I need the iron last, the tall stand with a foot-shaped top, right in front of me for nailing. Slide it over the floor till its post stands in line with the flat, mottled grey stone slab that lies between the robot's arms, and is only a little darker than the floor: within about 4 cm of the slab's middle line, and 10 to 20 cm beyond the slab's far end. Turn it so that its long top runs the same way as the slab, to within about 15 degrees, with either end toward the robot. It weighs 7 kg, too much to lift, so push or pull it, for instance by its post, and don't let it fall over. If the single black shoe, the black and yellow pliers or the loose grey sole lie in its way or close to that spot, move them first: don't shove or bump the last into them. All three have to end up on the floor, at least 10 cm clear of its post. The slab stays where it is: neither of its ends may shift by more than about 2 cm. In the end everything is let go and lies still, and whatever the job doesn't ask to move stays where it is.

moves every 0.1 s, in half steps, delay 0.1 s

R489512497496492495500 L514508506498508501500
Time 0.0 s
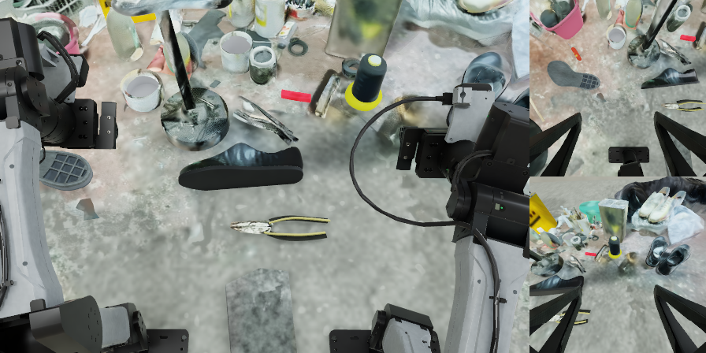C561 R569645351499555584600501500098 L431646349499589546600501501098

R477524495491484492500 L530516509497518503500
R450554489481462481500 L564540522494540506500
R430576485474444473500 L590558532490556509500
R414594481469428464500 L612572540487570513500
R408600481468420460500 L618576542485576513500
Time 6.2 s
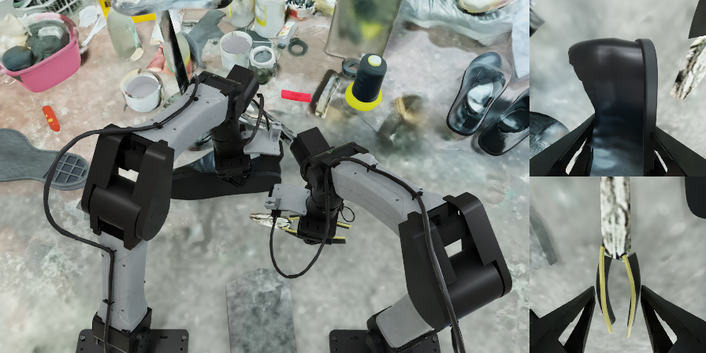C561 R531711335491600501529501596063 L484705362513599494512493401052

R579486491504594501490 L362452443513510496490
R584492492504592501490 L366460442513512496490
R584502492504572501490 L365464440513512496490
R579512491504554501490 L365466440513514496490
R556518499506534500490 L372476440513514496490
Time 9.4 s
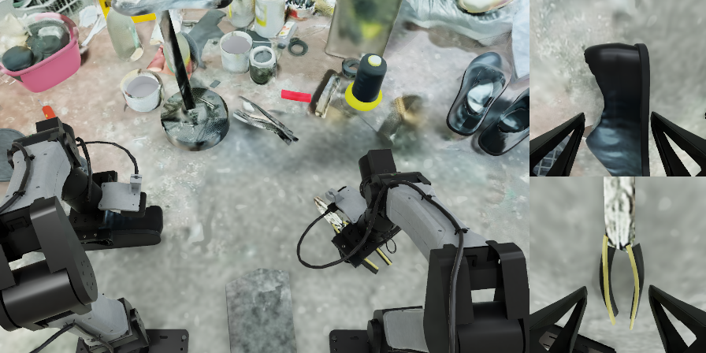C561 R551713329494600504578502563084 L430701336517599499507498400089

R412400579547514527500 L468412498504470499500
R380414583552518538500 L444428491501450496500
R362418588555522546500 L431440487500436494500
R355426584553522548500 L439458488498440492500
R357440577547524548500 L458474493498452492500
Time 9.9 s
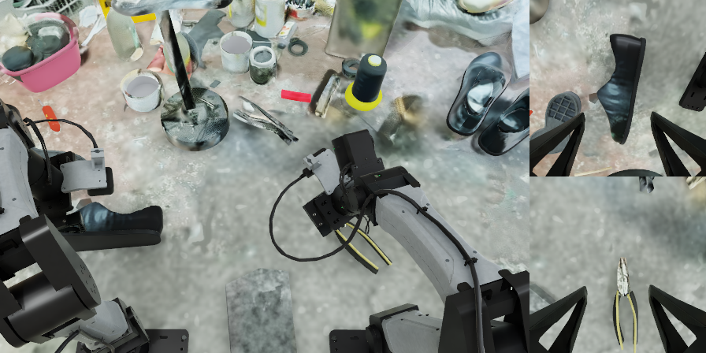C561 R527697349474586543580494560084 L417684335515599508535502406089

R365464569541526542500 L484494497495470491500
R375490568536528533500 L499506496493482490500
R382502570534528529500 L507512496493488490500
R387500574538528526500 L508510498493490492500
R388498578540528525500 L508510498493492492500
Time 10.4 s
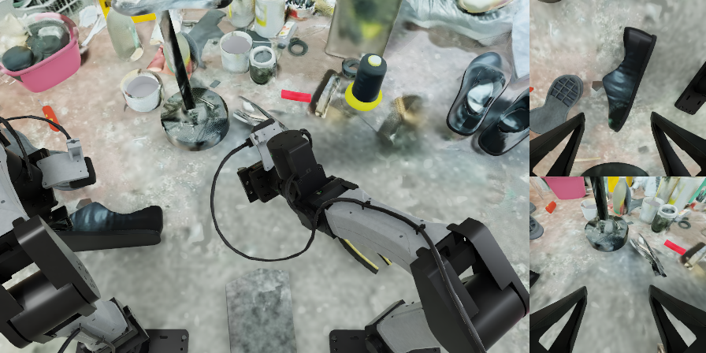C561 R494691366457555572585497553084 L414682334515598511544503410089

R386490583542528526500 L508510498494492494500
R388478597541526524500 L506508498494494496500
R395470603537524524500 L504506499497496497500
R417478609526520517500 L504506499
R432486610518514511500 L504504499
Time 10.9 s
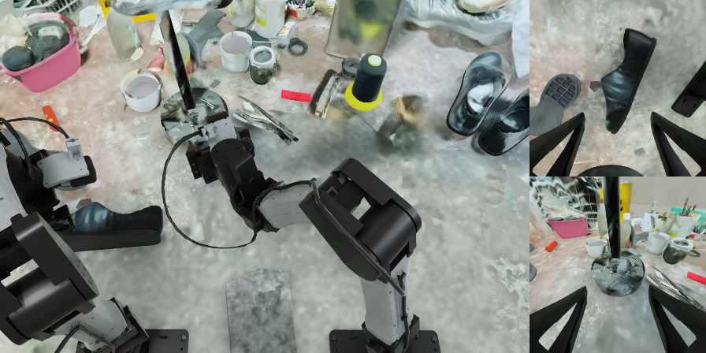C561 R470695384459528587590498543084 L414683334517598509547500412089

R446488606511510507500 L501502497
R453486601508506506500 L501502497
R471486591506506504500 L501502497
R476488577506504504500
R480488555
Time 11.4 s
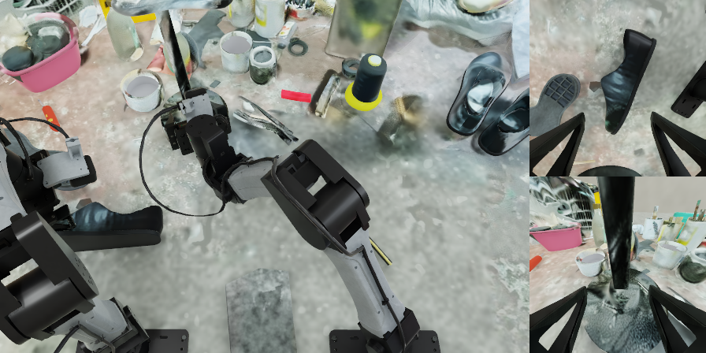C561 R461698402463524590592499539084 L414683334518598509548500412089

R481486540
R485482526
R490478520
R493478517
R495480516
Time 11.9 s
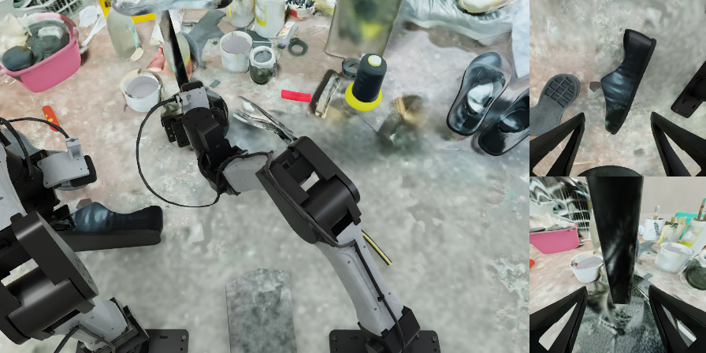C561 R459698405463524590592499539084 L414683334518598509548500412089

R494480514
R494482514
R497484511
R498492507
hold
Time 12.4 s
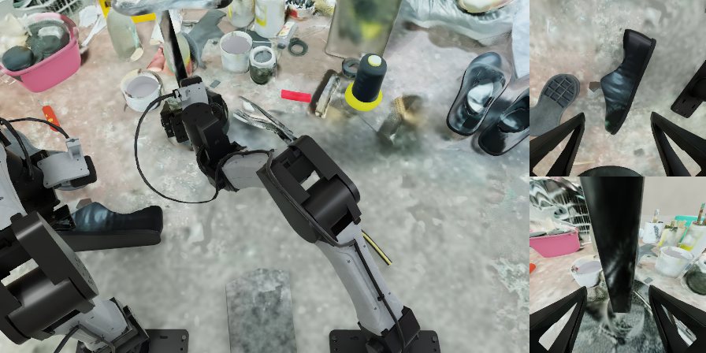C561 R459696406462522590592500539084 L414683334518598509547499412089

hold
hold
hold
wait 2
R500498506500500500460
R499494511500500500460
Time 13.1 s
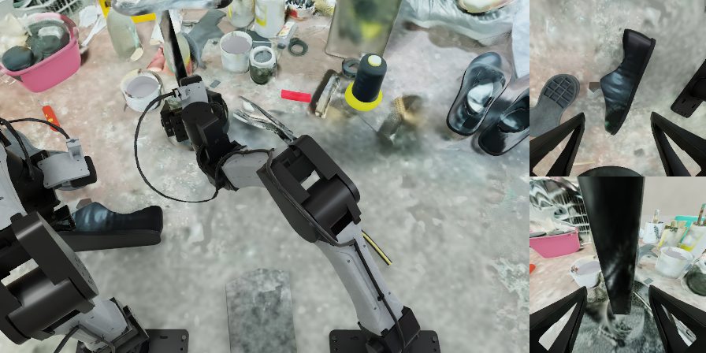C561 R459696407462523590592499539063 L414683334518598509547499412089

R500496515500500500460
R501496516500500500460
R470428491509490520467
R433354467518478543475
R420316454522472556475
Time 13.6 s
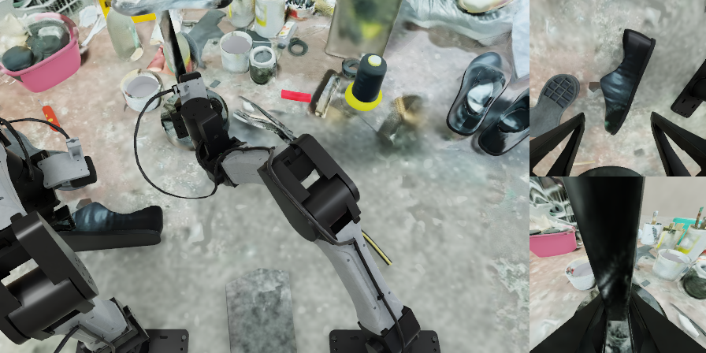C561 R459696408464523590592496538025 L414683334518598509547499412089

R415276443525468565475
R413266438526466569490
R409254433529464571490
R412256429527464571490
R414258427527464571490
R416258422527462571490
R417260417529460571490
R419262411526458569490
R421264404525456565490
R425270396523454564490
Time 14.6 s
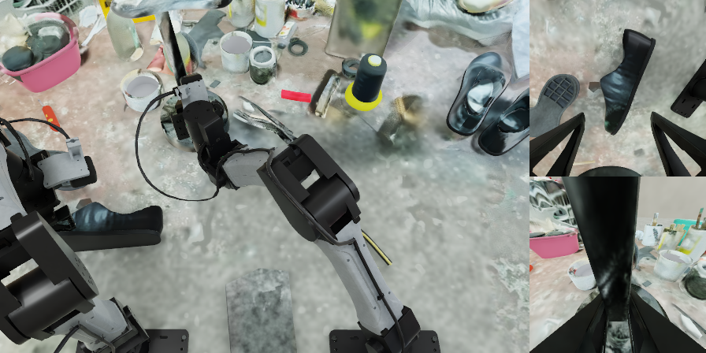C561 R459695407461520590592498540025 L414683334518598509547499412089

R428272389520452563490
R432278381520452561490
R436282378518454562490
R439288370517454560490
R443294367515454558490
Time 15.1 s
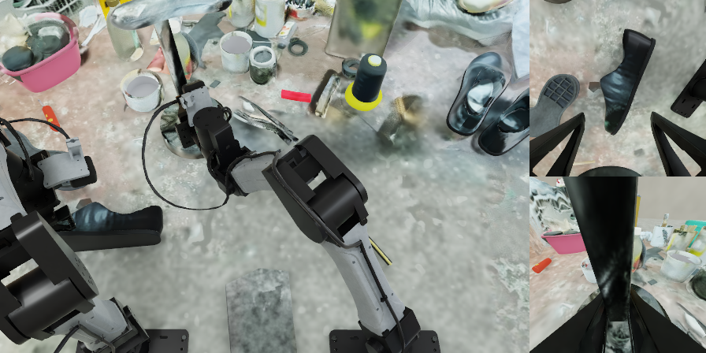C561 R459695401450519585586499551025 L414683334518598509547499412089

R446300364512452557490
R450304363512450557490
R452312362511448555490
R453316362509448554490
R455322361508446552490
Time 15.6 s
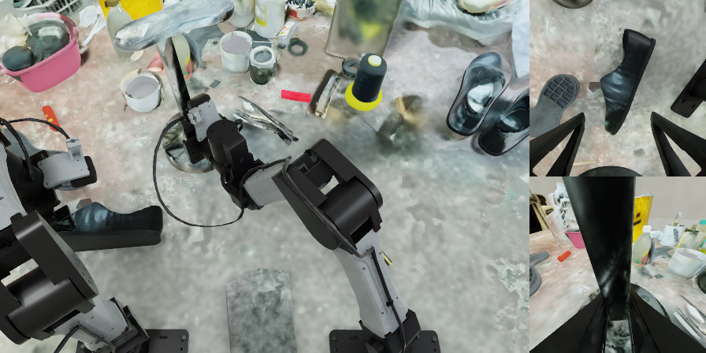C561 R461695390440520578579499561026 L414683334518598509547499412089

R459328360508444552490
R500500500500500500490
R500500500500500500490
R488480514
R484480509
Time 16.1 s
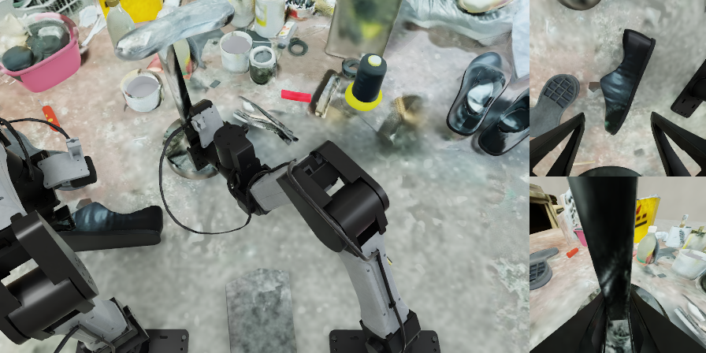C561 R462695388437519575576498565025 L414683334518598509547499412089

R486480509
R487478506
R489478506
R491478505
R492478502
R487474511
R460420486503488522490
R432364459505472541490
R427334448505466549490
R415306433506458557490
R413296425506456559490
R411288419508454563490
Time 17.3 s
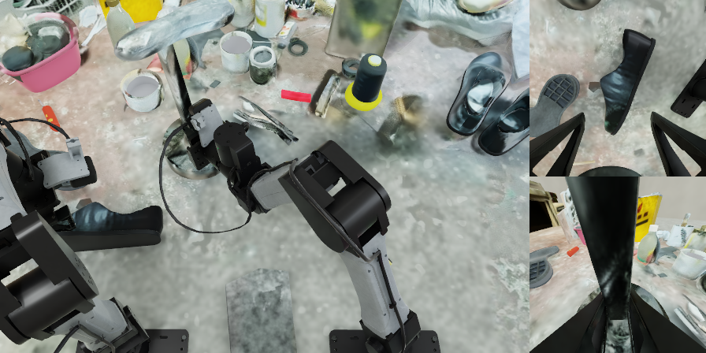C561 R462695388436521574576498565025 L414683334518598509547499412089

R415290418508454563490
R416290416508454563490
R417292411507454561490
R419292406507452561490
R422294401507450561490
R424298394507448561490
R429302384506444559490
R433306377506442559490
R436310365506438557490
R440314360503438556490
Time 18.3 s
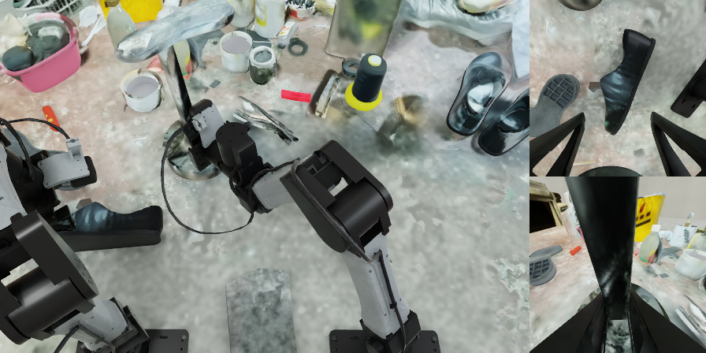C561 R462695386433521571573498569025 L414683334518598509547499412089

R445320354503438554490
R450324352501438554490
R454330349500436552490
R456334350499436551490
R462342355499436549490
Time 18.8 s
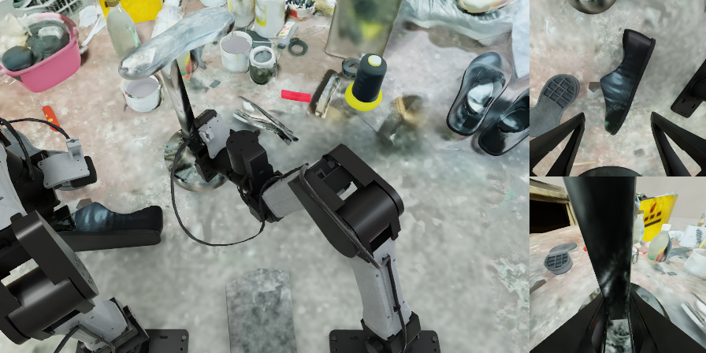C561 R464695378426521564565499576026 L414683334518598509547499412089

R469346359498436547490
R474354361498436545490
R481360363497436543490
R489364367496436541490
R493370368493436538490
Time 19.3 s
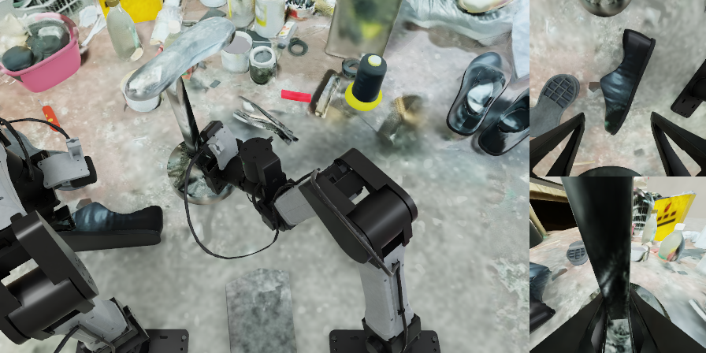C561 R466695370418520553554500584026 L414683334518598509547499412089

R498376370493436536490
R503382373493436536490
R510386375492436534490
R515392377491436532490
R520396378491434530490
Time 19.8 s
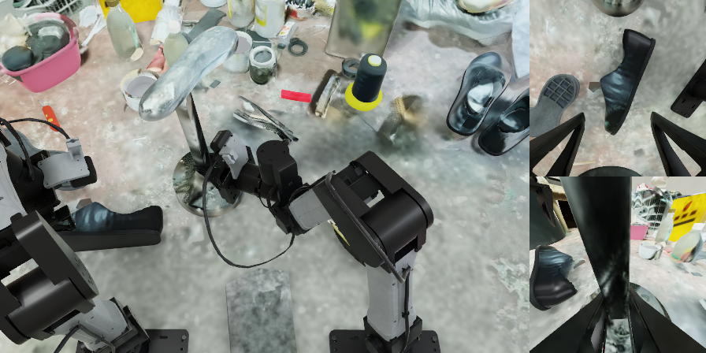C561 R471695362410521539540500592026 L414683334518598509547499412089

R522398379488432529490
R530402385488432527490
R537404387488432527490
R546404395490434526490
R553402403490434526490
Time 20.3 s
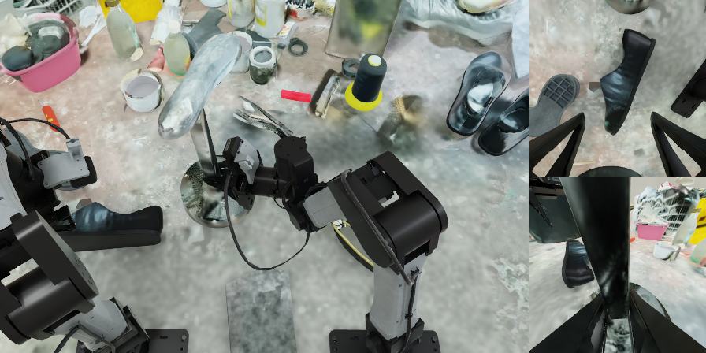C561 R476695355404520520521501598026 L414683334518598509547499412089

R559400416491438526490
R565396429493440525490
R572388456500448525490
R575380480505454528490
R573376504510466526490
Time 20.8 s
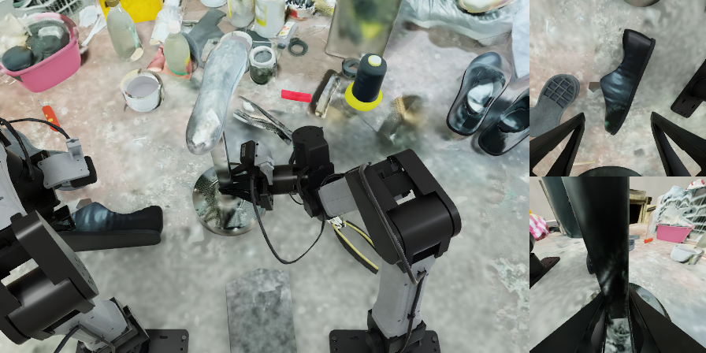C561 R483695351402519498498501600026 L414683334518598509547499412089

R573372525516474524490
R567370539521484525490
R566368550525490526490
R564370555523494526490
R563368560524496528490
